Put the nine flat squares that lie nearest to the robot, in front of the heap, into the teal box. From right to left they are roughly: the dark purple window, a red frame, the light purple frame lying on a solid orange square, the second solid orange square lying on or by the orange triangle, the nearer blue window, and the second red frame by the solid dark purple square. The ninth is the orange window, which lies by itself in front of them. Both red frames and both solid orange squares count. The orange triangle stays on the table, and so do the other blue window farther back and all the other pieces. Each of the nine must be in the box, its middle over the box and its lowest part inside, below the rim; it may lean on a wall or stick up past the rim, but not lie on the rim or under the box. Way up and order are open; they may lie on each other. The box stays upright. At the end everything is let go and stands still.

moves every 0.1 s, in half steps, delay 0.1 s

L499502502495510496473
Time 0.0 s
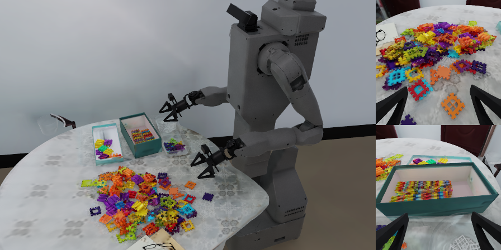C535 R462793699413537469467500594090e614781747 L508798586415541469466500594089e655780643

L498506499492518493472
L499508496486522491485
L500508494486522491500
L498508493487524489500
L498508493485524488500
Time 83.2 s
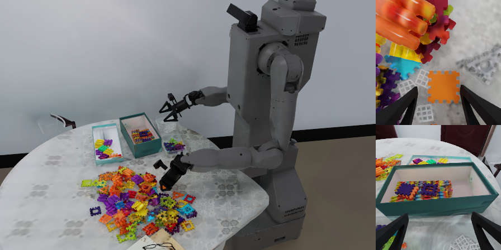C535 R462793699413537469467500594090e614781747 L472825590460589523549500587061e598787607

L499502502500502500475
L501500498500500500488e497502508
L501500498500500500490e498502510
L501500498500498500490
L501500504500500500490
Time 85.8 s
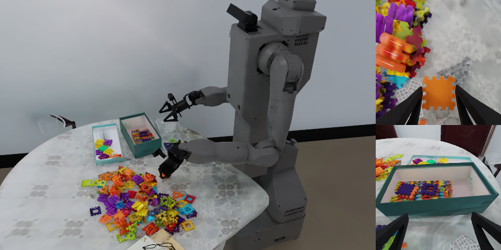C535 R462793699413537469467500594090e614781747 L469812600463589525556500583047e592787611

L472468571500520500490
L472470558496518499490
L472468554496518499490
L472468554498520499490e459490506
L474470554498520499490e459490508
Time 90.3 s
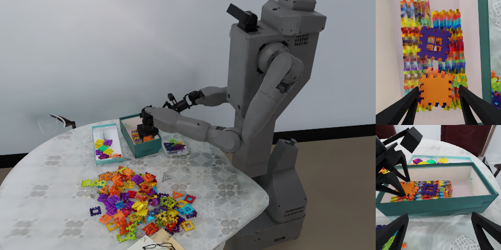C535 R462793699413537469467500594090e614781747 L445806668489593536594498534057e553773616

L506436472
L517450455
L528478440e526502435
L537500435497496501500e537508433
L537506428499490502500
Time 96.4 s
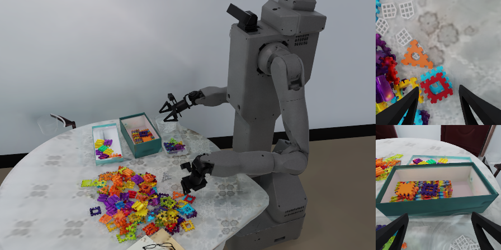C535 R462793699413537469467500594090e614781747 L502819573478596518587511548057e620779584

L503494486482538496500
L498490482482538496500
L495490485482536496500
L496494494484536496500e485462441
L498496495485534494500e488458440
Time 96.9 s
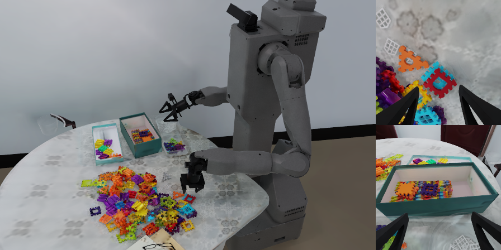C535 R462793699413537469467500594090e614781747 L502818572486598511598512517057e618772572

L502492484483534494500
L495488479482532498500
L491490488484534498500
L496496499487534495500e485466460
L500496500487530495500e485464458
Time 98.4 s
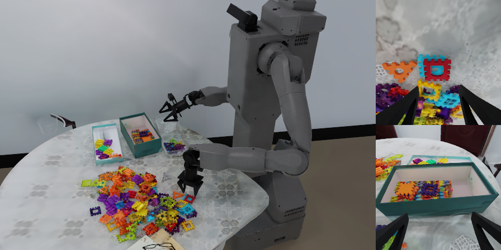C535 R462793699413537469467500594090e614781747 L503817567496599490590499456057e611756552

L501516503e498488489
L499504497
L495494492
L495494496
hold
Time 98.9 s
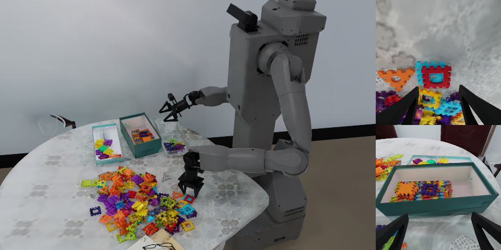C535 R462793699413537469467500594090e614781747 L503820568496599490589499455057e611755551

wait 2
L499510504502498501500
L496522505
L499530502
L499530504
L503524503
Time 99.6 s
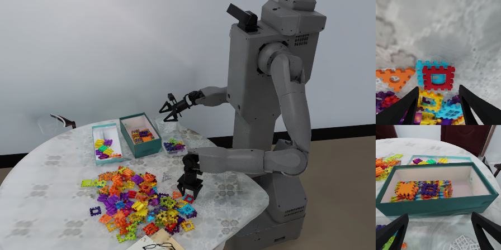C535 R462793699413537469467500594090e614781747 L502823568495599491590500456057e610756552

L503516503
L502506501500500500478
L500504500500500500478
L502504501500500500490
L502502501500500500490e499494496
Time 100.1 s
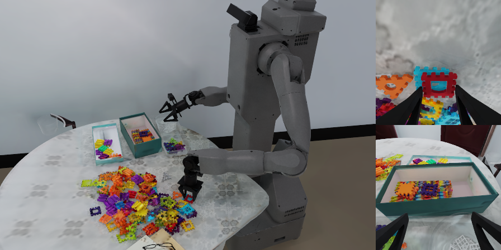C535 R462793699413537469467500594090e614781747 L502825568496599491590500457042e610757553

L501504503
L501504503
L502504501
hold
L502496501
L502490501
L502478501
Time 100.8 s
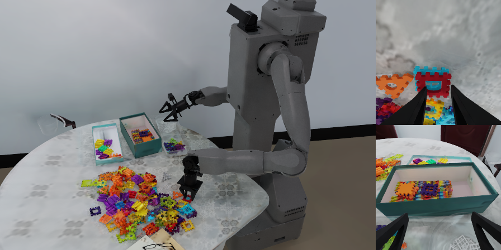C535 R462793699413537469467500594090e614781747 L502825568495599491590500457035e610756552

L500470500
L497464501
L496460499
L494470498
L493484495e496486488
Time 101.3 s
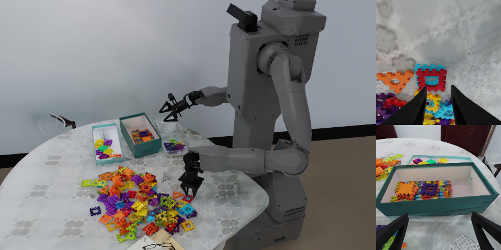C535 R462793699413537469467500594090e614781747 L503819569496600491590499456035e611754551

L497494497e495488490
L495492496
L495492496
L496494499
L496494499
L498496499
L498496499
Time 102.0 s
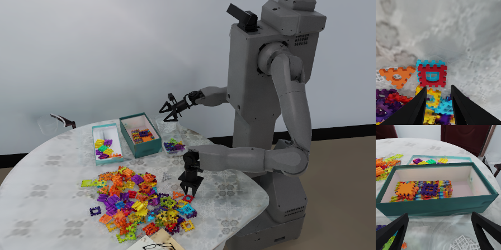C535 R462793699413537469467500594090e614781747 L503819568496600491590499456035e610753549

hold
hold
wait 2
L496504501495502502523
L490508503490504505523
L486508503489504507512
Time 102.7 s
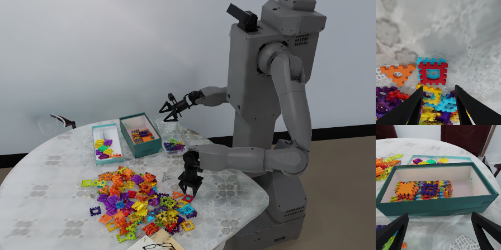C535 R462793699413537469467500594090e614781747 L502818567495599488590499456051e610753549

L489508507494504504500
L494502504
hold
hold
hold
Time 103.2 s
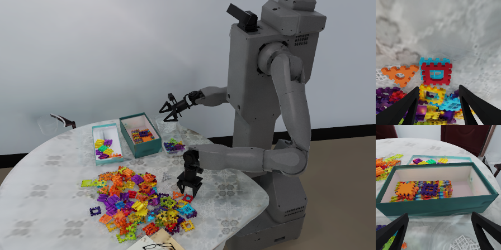C535 R462793699413537469467500594090e614781747 L501819568493599485589500454057e609754550

L494512500
L490520498
L494528500
L499534502
L502526501
L503516499
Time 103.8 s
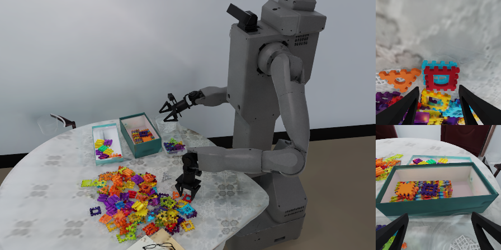C535 R462793699413537469467500594090e614781747 L499824568491598484589501454057e608755551

L503510499499500497479
L503506499499500497479
L502506501501500498490
L504506501
L502506501
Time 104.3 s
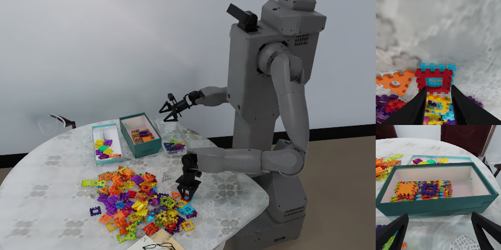C535 R462793699413537469467500594090e614781747 L499825568492598484589500454035e608756552

L502504501
L503496499
L502492501
L502480501
L502470501
L499464502
L497460497
L495472496
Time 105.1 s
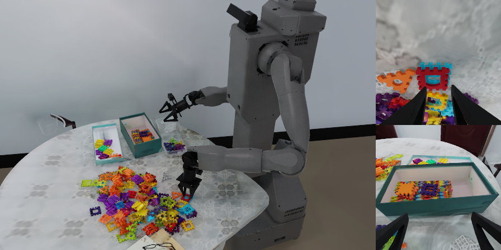C535 R462793699413537469467500594090e614781747 L500820569494599485589499454035e608755551

L496486499e498488489
L500494500e499490491
L499494497
L498494499
L497494501
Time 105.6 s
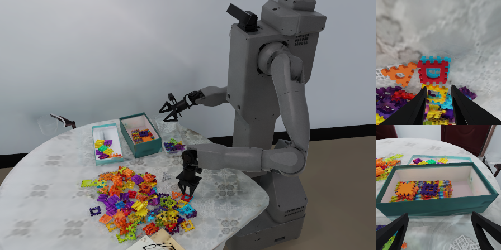C535 R462793699413537469467500594090e614781747 L500819568493599484589499454035e608753549

L497496501
hold
hold
L496502501500502500522
L489506500500504500522
L487510500499502502511
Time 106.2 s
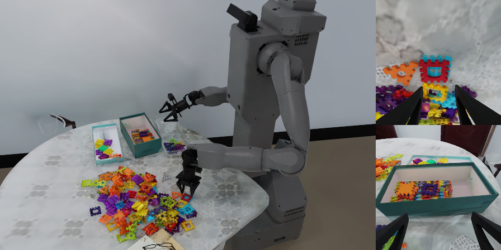C535 R462793699413537469467500594090e614781747 L499818568493599485588499453056e607753550

L490514498
L496516501
L500518500
L501518498
L501516498
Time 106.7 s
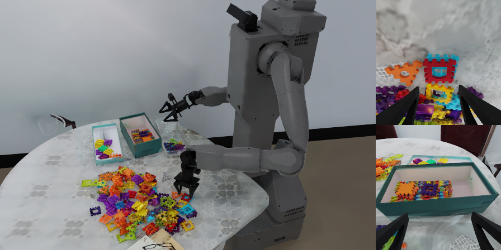C535 R462793699413537469467500594090e614781747 L497821568491598485588500453056e606754550

L502512501
L502508501
L500506500
L500506500
L502504501
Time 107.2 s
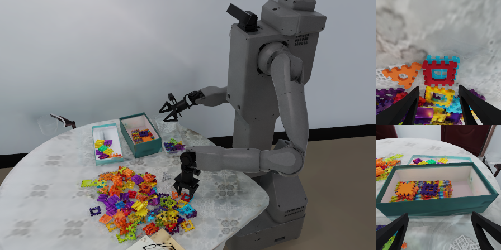C535 R462793699413537469467500594090e614781747 L497822568492598484589500453056e606754551

Le498494495
hold
hold
L498496495
L499498496
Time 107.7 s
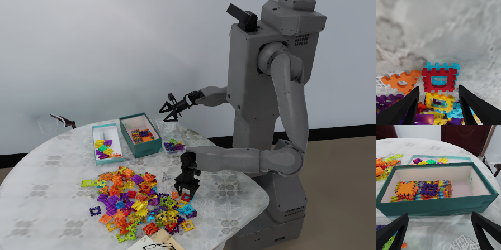C535 R462793699413537469467500594090e614781747 L498823569492598484588500452056e606754551

L500500500
hold
hold
hold
hold
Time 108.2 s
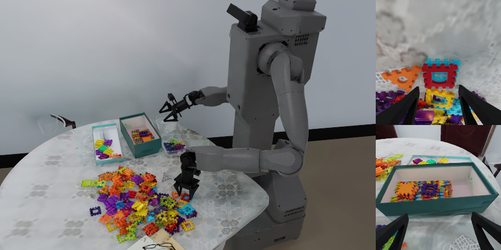C535 R462793699413537469467500594090e614781747 L497823568492598484588500453056e606754550

hold
L500506500
L499512497
L501514498501500498500
L502514501
L499514504
L498508506
L499504504
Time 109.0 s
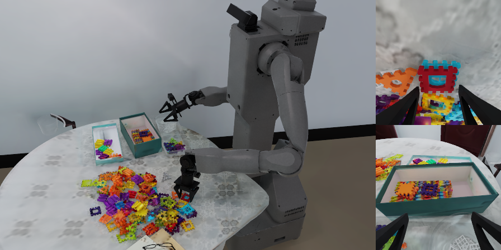C535 R462793699413537469467500594090e614781747 L498826567493599485589499454056e606754551

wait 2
L499502502
L499502502500504500500
L499502502500504500480
L502502501500500500480
L500502500500500500490
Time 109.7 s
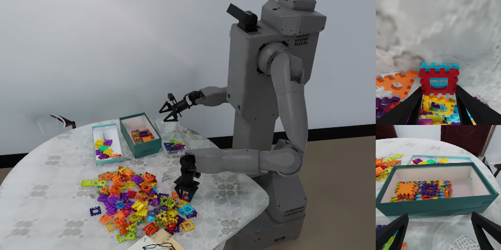C535 R462793699413537469467500594090e614781747 L497826568493599485588499453047e606755551

L500502500500500500490
L500500500500500500490
L502496501
L500488500
L500478500
L499470502
L499464502
L497460497
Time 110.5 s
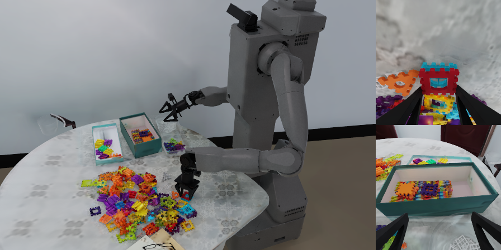C535 R462793699413537469467500594090e614781747 L498822569493599485588499452047e606754550

L497474497
L498490499
hold
hold
hold
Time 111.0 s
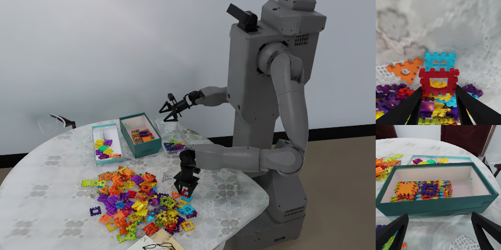C535 R462793699413537469467500594090e614781747 L497819568492599485588499452047e605753549

L497486509
L492476516
L478470537501498503490
L467470550501494503490
L461474565504494501490
L458478568504494501490e446510519
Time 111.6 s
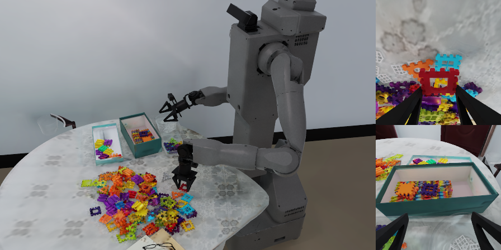C535 R462793699413537469467500594090e614781747 L494814574494599484590499456047e601754551

L460480564502492501490e443504515
L459478560502490501490
L454474556503490503490
L457478559504490501490
L461482560502490501490e443498517
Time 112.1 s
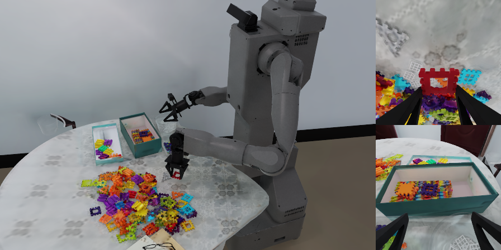C535 R462793699413537469467500594090e614781747 L485809591496599487593499464047e587758557

L460482562502490501490e438490511
L458476557504490501490
L454472549503488503490
L457478559502488501490e439488520
L460482562502488501490e437482515
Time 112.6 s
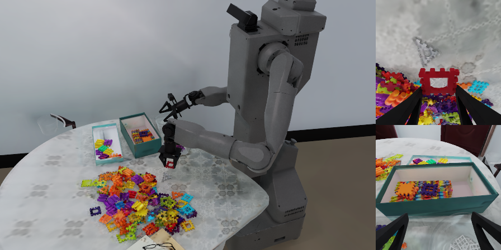C535 R462793699413537469467500594090e614781747 L477805606497599489597500474047e574758563

L458476557502488501490
L455472554503488503490
L457478559504490501490e439478520
L462482563502490501490e436470517
L458476557502488501490
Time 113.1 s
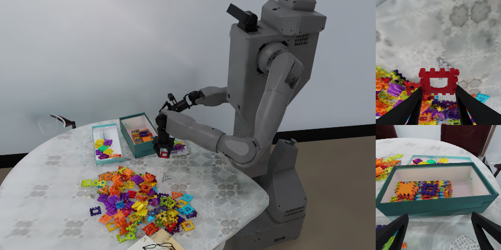C535 R462793699413537469467500594090e614781747 L470803622500600491599498484047e560754569

L451470552501488503490
L456476561502490501490e437470526
L461482565502490501490e437462522
L459480560502490501490
L450474554502490505490
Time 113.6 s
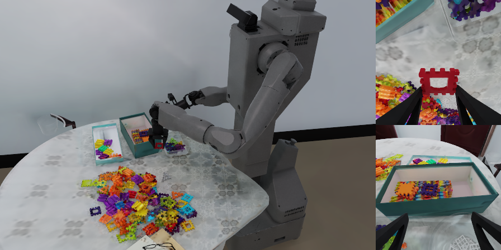C535 R462793699413537469467500594090e614781747 L462799635502600493600498493047e548749574

L456484561501492503490e448474538
L464494563502492501490e446470538
L461492560
L455488560501496503490
L460498562
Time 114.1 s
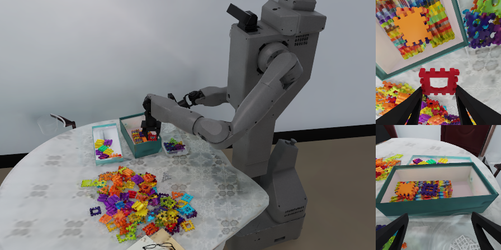C535 R462793699413537469467500594090e614781747 L452796649501600494600499500047e536744584

L463502565e455478554
L477500540e467474526
L481510523
L478524513
L484536513
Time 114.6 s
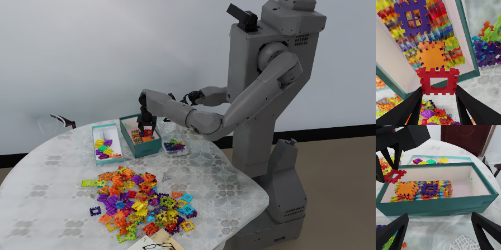C535 R462793699413537469467500594090e614781747 L445798660500600495600500501047e529741594

L498524512
L501522509e494496504
L499522504e496492501
L495516496
L493512495
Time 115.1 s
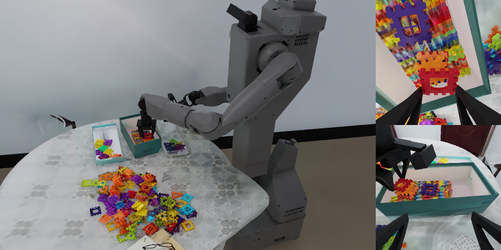C535 R462793699413537469467500594090e614781747 L445805662501600494600499501047e528742597

L496514499
L497516501
L499518502
L499516502
L500510500500500500514
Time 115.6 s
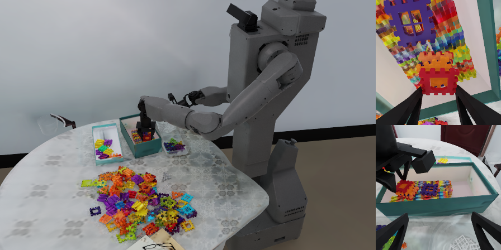C535 R462793699413537469467500594090e614781747 L445808662501600494600499501047e528743598

L500504500500500500512
L498502499500500500508
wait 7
L500488500
L500476500
L502454494
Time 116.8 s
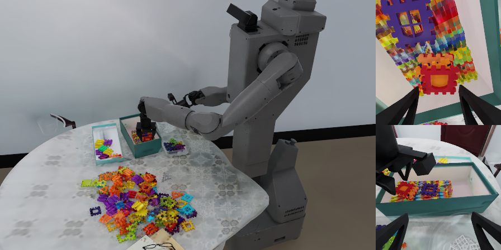C535 R462793699413537469467500594090e614781747 L445808662502600495600499501057e529743597

L502430490
L509438465
L517454447
L531482433497502501500e520472422
L538500426e526474422
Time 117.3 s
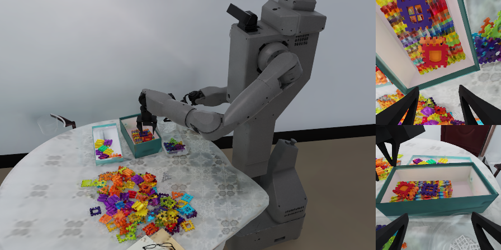C535 R462793699413537469467500594090e614781747 L448795656500600495600500500057e530738587

L538500426496504501500
L531496426496506501500
L534500431496510501500
L536506432495510502500
L537512433495510502500
